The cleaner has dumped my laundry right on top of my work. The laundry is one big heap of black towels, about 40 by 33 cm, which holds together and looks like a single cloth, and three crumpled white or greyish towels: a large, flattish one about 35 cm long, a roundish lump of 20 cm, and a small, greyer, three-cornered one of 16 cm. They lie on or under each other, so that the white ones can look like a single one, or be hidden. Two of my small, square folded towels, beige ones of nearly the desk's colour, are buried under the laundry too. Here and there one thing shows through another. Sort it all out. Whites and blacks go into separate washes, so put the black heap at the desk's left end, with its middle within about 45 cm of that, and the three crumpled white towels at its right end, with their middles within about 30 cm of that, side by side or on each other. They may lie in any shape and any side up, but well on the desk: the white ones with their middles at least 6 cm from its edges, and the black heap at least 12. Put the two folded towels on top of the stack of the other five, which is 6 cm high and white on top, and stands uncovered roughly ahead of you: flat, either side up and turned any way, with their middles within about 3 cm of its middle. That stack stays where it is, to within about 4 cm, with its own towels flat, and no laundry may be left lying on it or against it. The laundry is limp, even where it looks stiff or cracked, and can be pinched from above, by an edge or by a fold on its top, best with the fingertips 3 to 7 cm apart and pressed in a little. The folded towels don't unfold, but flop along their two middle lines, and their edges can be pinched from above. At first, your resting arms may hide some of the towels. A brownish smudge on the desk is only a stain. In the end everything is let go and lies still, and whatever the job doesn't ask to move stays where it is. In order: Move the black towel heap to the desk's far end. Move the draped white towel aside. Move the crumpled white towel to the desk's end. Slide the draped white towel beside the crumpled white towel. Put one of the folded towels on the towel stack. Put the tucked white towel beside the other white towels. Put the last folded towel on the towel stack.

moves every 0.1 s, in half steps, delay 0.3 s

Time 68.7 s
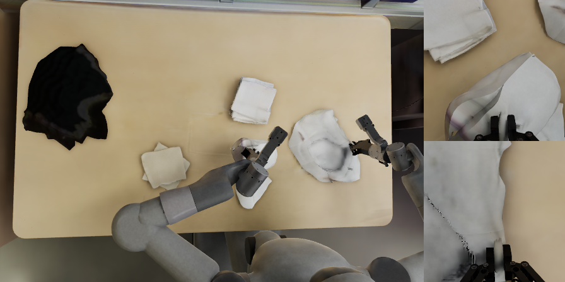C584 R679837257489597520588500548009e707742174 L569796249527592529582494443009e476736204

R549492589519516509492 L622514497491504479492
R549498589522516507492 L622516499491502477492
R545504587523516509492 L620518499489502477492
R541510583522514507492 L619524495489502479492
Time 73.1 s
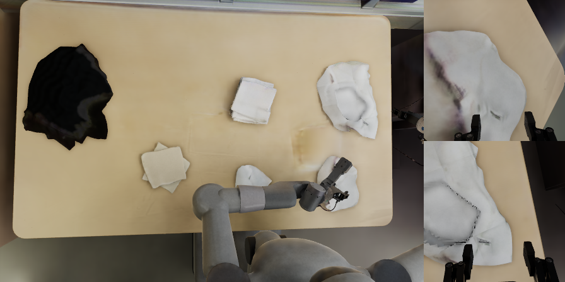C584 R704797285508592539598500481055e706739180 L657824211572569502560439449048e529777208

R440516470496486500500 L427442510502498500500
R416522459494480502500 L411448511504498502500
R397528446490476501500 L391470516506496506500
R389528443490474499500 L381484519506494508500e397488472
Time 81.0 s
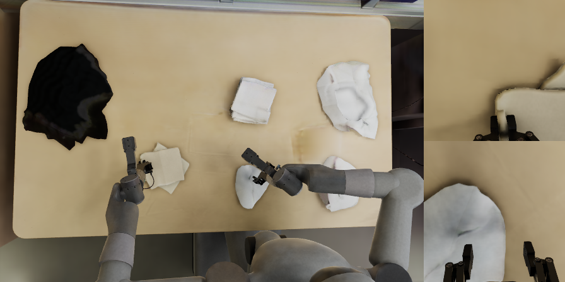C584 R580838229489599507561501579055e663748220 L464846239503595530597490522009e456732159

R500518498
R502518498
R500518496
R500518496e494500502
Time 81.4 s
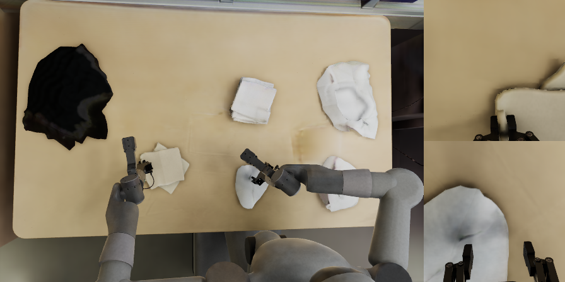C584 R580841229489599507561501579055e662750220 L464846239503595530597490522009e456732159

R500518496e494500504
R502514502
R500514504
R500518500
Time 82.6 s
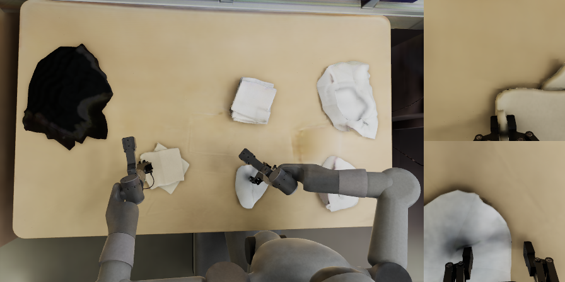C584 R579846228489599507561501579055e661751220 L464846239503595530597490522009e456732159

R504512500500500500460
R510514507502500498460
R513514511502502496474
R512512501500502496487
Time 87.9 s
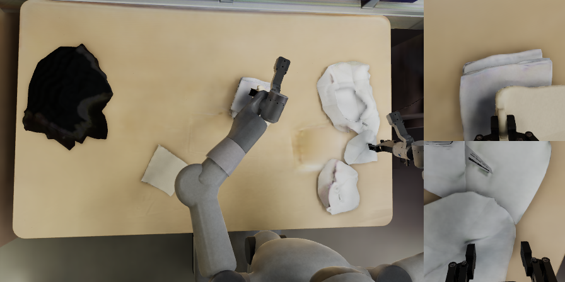C584 R705839256497599516596499527049e708731177 L572815305505595532594506467009e517745225

R502408504508508500500 L463548520
R497398514510516501500 L473548512e520502501
R488394531516528501500 L490534507e520498501
R481394547522536501500 L490518507
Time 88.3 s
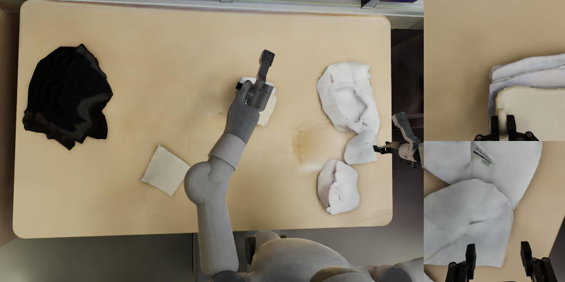C584 R705829254497599516597499526049e709729172 L561826311502596528595508468009e523745226

R479406549524536501500 L498506506
R479416549522536499500 L500502504
R484438535516526499500
R488456525512516499500
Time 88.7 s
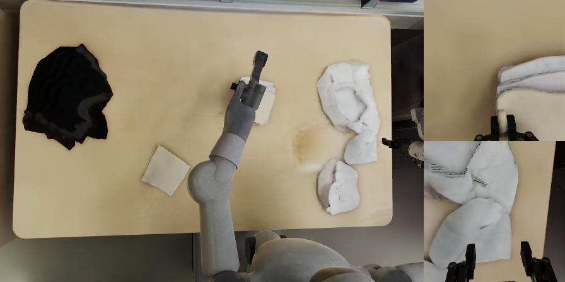C584 R702809261501596528600498504049e710727166 L559832312502596528595508469009e525745226

R495480514506508500500
R500492506
hold
hold
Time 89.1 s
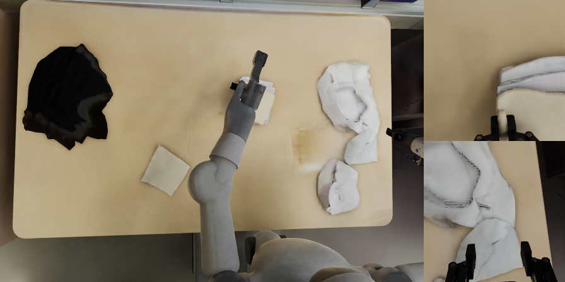C584 R699798267506593537599499487049e710726166 L559833312502596528595508469009e526745226

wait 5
L500496500498500500528
L500492500498500500528
L500488502500502502522
L504490500500502500506
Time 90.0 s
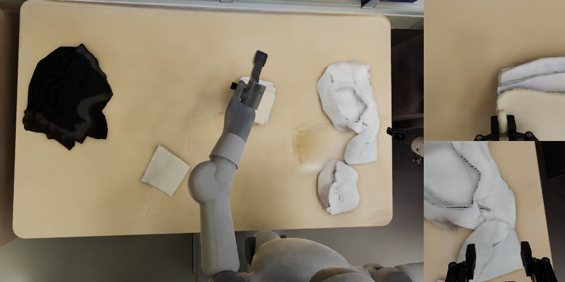C584 R699797267506593537599499486049e710726166 L559833313502596528595507469011e526745226

L500480498
L498470496
L497448490
L495432482
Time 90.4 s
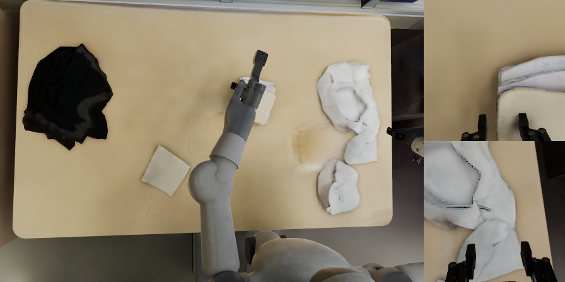C584 R699797267506593537599499486049e710726166 L559831312502596528595507468034e525745226

L480432463502506500515e410458491
L469442444502510500515e397454482
L440466422504514504510
L433484406504518502500
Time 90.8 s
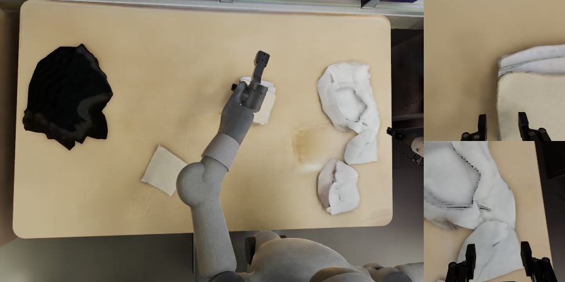C584 R699797267506593537599499486049e710726166 L559822308503596527595506468037e514741225

L428498396500518502500
L428500394500516502500
L428502392502514502500
L428504390502512502500e411476415
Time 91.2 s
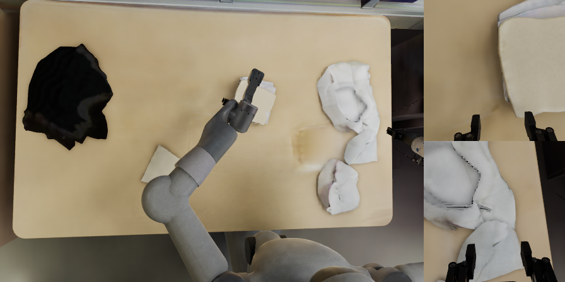C584 R699797267506593537599499486049e710726166 L548816291505596528591507458049e491736217

L428506392500510502500e421474407
L424500397500508502500
L420502399
L414504401
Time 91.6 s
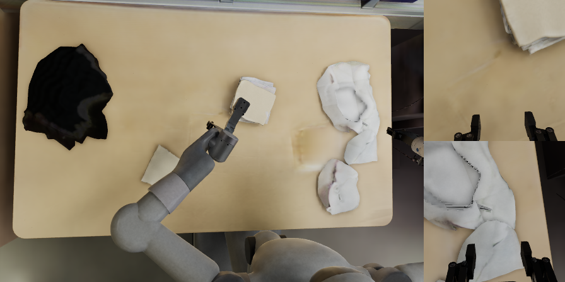C584 R699797267506593537599499486049e710726166 L534817269507596528586509450049e472733200

L420518403
L427532406
L445556409500500502500
L457574411
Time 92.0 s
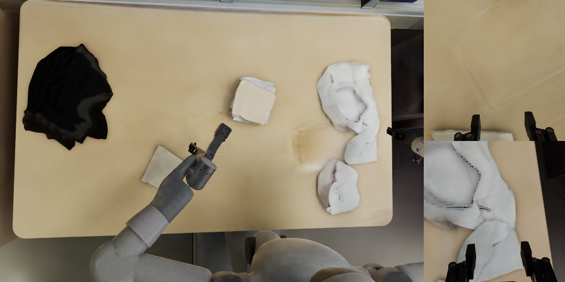C584 R699797267506593537599499486049e710726166 L517818249507596529584509447049e460730179

L473582416496502500500
L478580425
L485560445498502502500
L488542461
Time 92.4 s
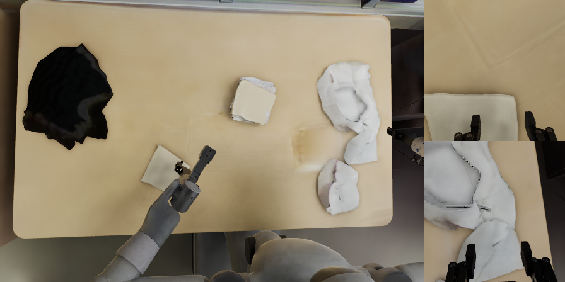C584 R699797267506593537599499486049e710726166 L507829233507595530584511447049e456729162

L493520484
L494506494
hold
hold
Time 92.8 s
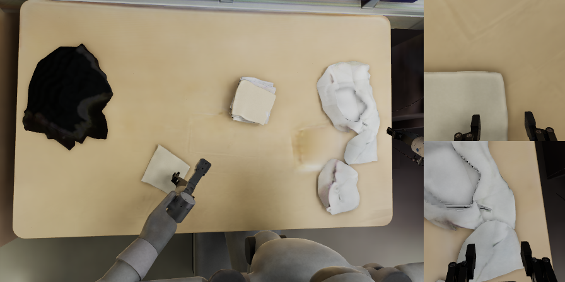C584 R699797267506593537599499486049e710726166 L504840223507596529583511445049e456729159

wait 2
L500506502
L502512504
L504514504
L504516502
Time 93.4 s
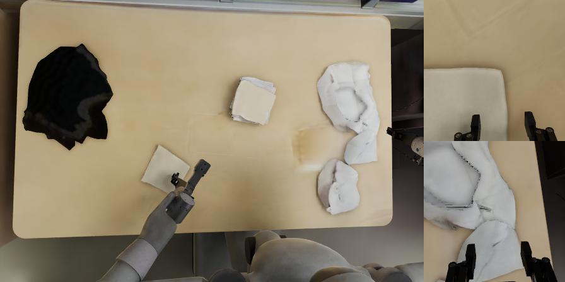C584 R699797267506593537599499486049e710726166 L504841223506596529583511446049e456729159

L504516502
L504514502
L504514500
L502516498
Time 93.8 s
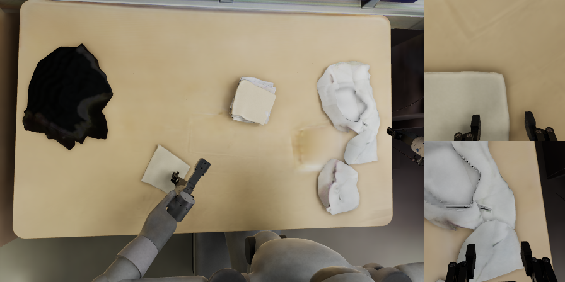C584 R699797267506593537599499486049e710726166 L504843224506595529583511446049e456730161

L502516498
L500516498
L502516498
L502518498
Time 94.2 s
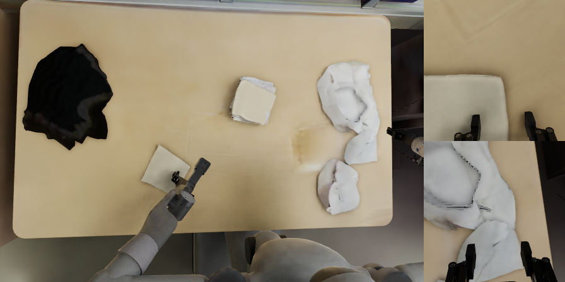C584 R699797267506593537599499486049e710726166 L504846224506596529583511446049e456731163

L500500500
L500500500
hold
hold
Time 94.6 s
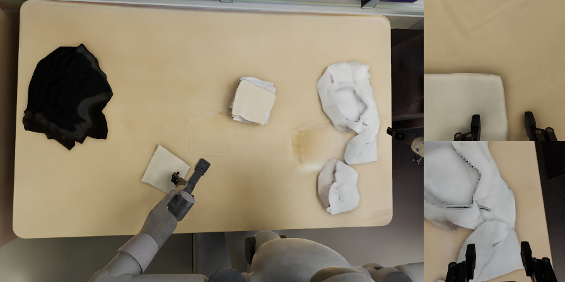C584 R699797267506593537599499486049e710726166 L504847224506596529583511446049e456732164

L500502500
L500506500
L500506500500500500460
L502504498500500500460
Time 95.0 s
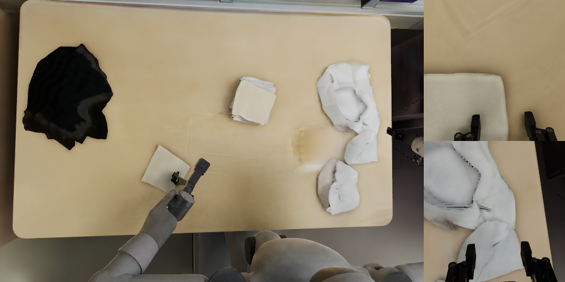C584 R699797267506593537599499486049e710726166 L504847224506596529583511446049e456732164

L508502494498500498462
L506504492498500498481
L504502498498500500492
L502502498498500500492
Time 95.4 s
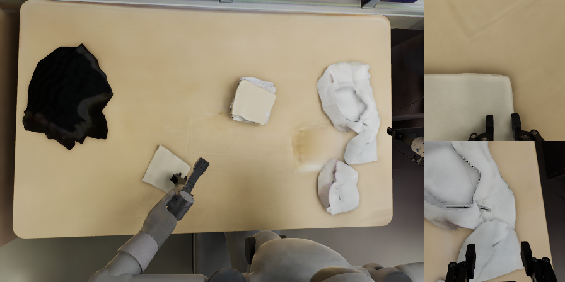C584 R699797267506593537599499486049e710726166 L504847224506595530583512446014e456732164

L500500500500500500492
hold
hold
hold
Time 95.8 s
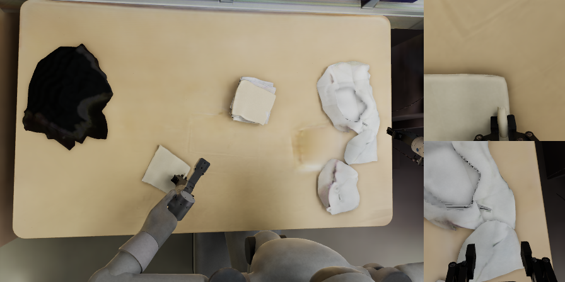C584 R699797267506593537599499486049e710726166 L504847224506596529583511446009e456732164

hold
L500492498
L500484500
L498462508502502498492
L493444516
L480420533508502496492
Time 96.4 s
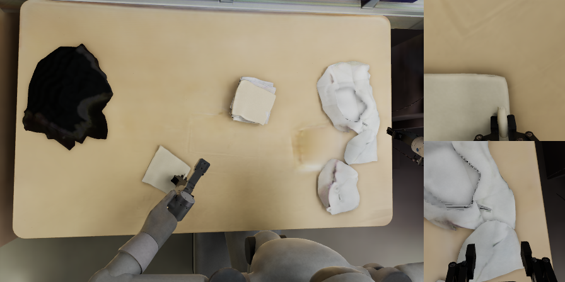C584 R699797267506593537599499486049e710726166 L504847223506596528583511446009e456731163

L473404546510502493492
L460390560512502493492
L456384568514502493492
L462384572517502491492
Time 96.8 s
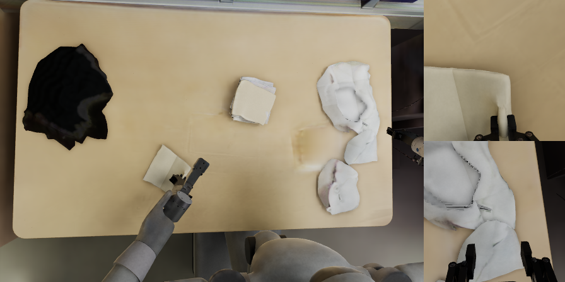C584 R699797267506593537599499486049e710726166 L502835226510595529582509444009e456728155

L470388570517504491492
L502400568517512491492
L532410568515518491492
L568422570513524491492
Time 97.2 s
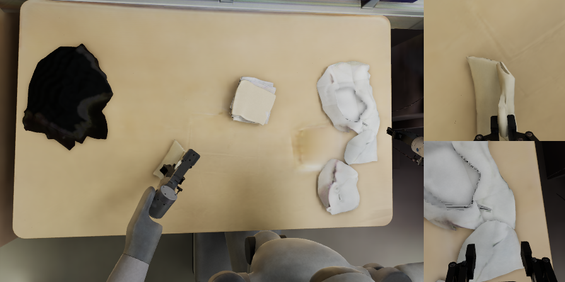C584 R699797267506593537599499486049e710726166 L496813237518592536581507442009e457726146

L588430575515526491492
L591436584513526489492
L585438591513526487492
L578444601513522489492
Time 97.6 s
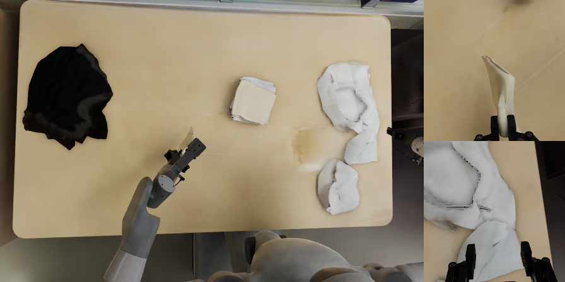C584 R699797267506593537599499486049e710726166 L504797250529587541573507432009e456726152

L574450605511518489492
L576462611511516487492e530524608
L573472613511514487492e538532606
L576492609509510486492
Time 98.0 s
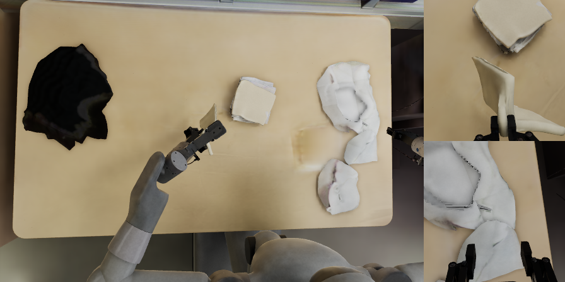C584 R699797267506593537599499486049e710726166 L521786268543580541562506422009e458728171

L575496613509508486492
L572504604507508488492
L569512592507506490492
L567526556500504498492
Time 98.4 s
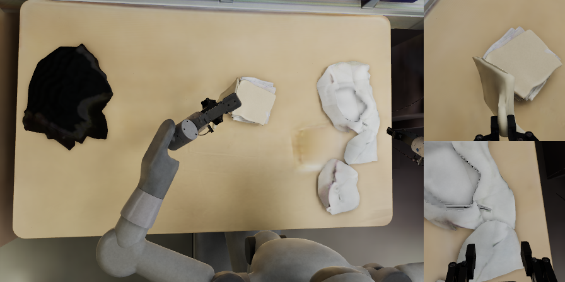C584 R699797267506593537599499486049e710726166 L535782291554573542555507417009e466732191

L567538526494502506492
L572544498485500515492
L579548479479500521492e561512550
L590548477477502525492e577508555
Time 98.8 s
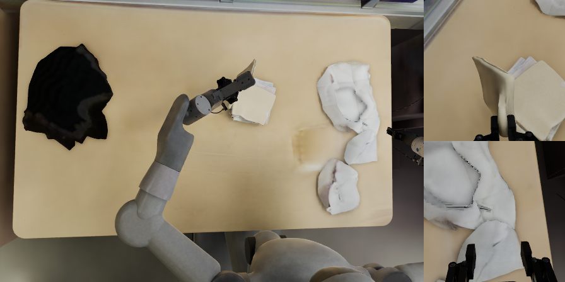C584 R699797267506593537599499486049e710726166 L549786306558570541552506415009e478735207

L593550481475500525492
L587556483475502525492
L579558485477502523492
L569562480481502521492
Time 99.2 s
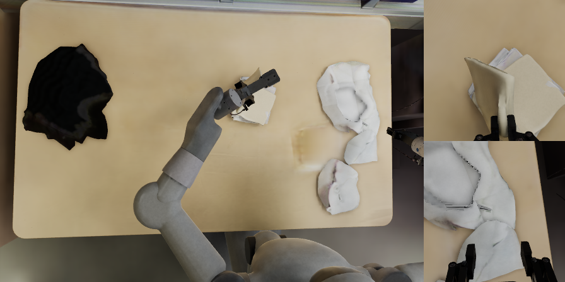C584 R699797267506593537599499486049e710726166 L564797302546584529553500415009e491737217

L566560474485502517492
L554558463489502511492
L549558455492502508492
L541556454494500506492
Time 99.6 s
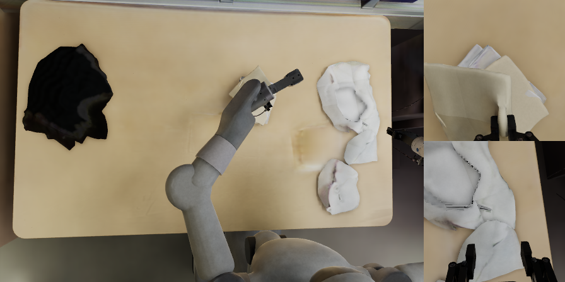C584 R699797267506593537599499486049e710726166 L579809298532594514552495415009e511737225

L541552456
L528550466e504522496
L520550473e504516496
L505536490
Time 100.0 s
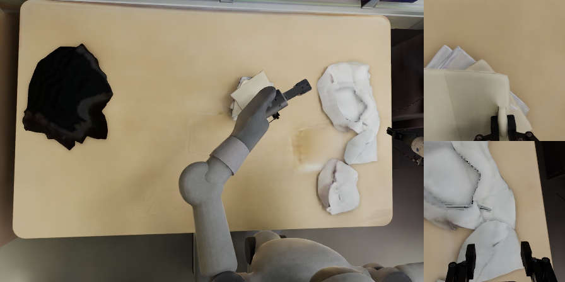C584 R699797267506593537599499486049e710726166 L587821290526596509552494415009e519743226

L506524492
L504510498
L502504500
hold
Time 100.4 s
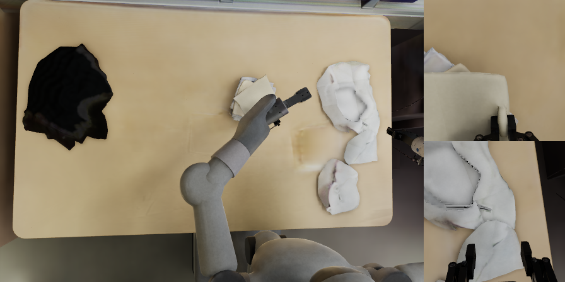C584 R699797267506593537599499486049e710726166 L590830286527596509552493415009e520747225

hold
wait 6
L500496500500500500528
L500492500500500500528
L500490500500500500522
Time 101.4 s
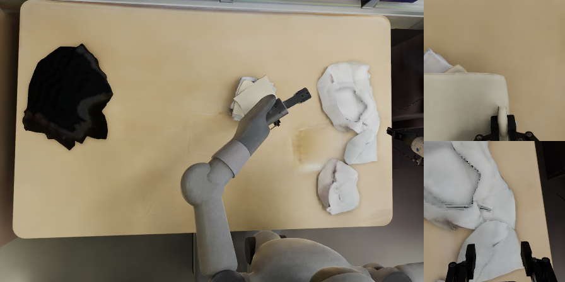C584 R699797267506593537599499486049e710726166 L591831285527596509552493415009e520747225

L500488502500500500506
L496480502
L494472500e486470505
L484450497e470460504
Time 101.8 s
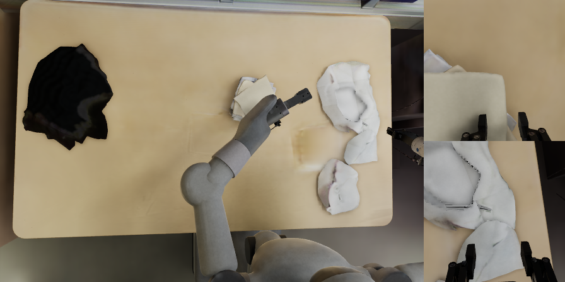C584 R699797267506593537599499486049e710726166 L591830285527596509552493415034e520746225

L470434498502498500500
L450430491504490498500
L437432486506486496500
L411448477506480494500e390490461
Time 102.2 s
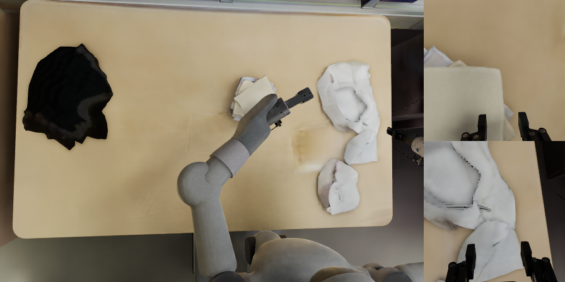C584 R699797267506593537599499486049e710726166 L589823284527596508552493415035e516742225

L396462470506474494500e381490447
L375470473510470499500
L380470467508468496500
L378474463504468498500
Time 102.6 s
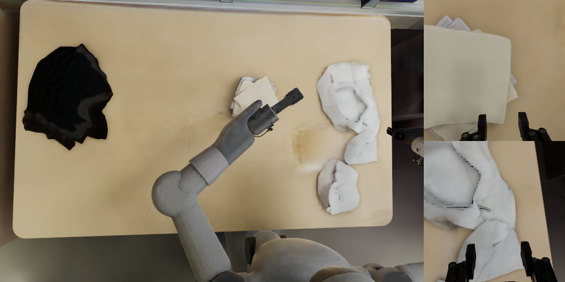C584 R699797267506593537599499486049e710726166 L575811281528595516562495422035e498740220

L378474467504466500500e413464421
L378472469502464500500e425452421
L374470468502462504500
L388472471500466504500
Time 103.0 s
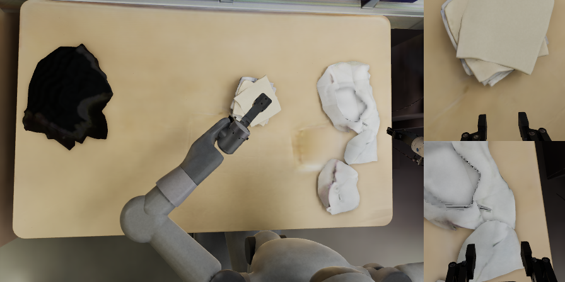C584 R699797267506593537599499486049e710726166 L550806274524594526578498438035e477740205

L401476474500470504500
L429482484500478502500
L453488487500486502500
L478494493500494500500
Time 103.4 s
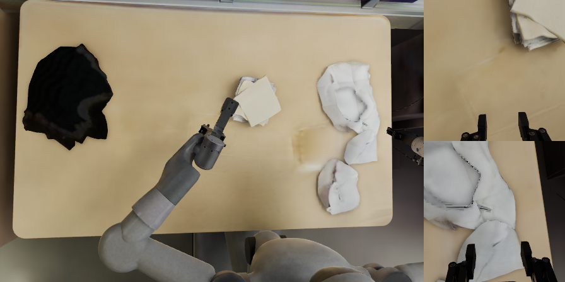C584 R699797267506593537599499486049e710726166 L527800268514594531591499460035e465733191

L494496498
Le500490500
hold
hold
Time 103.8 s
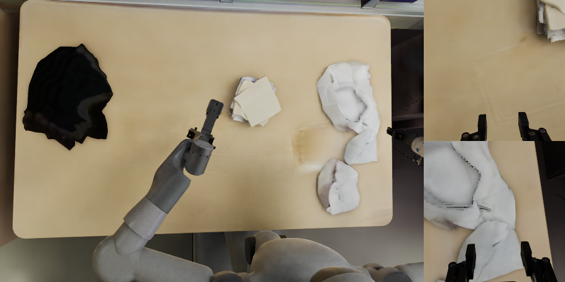C584 R699797267506593537599499486049e710726166 L518798266511594532595500468035e462731185

hold
hold
hold
hold
